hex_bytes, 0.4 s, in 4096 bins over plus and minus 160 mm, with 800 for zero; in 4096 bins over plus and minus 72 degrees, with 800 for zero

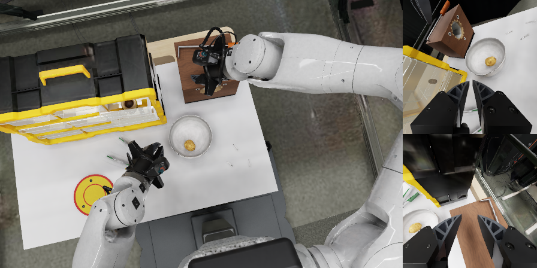R -8 831 347, -55 79 25, 21 -16 96, 35. L -122 912 143, 24 72 65, 48 50 -72, 17. Camera 1025, 0 98 20, 100 0 0

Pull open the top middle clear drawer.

8BA32B94674D86F7F38D658B4ED655AB177B94FC8A
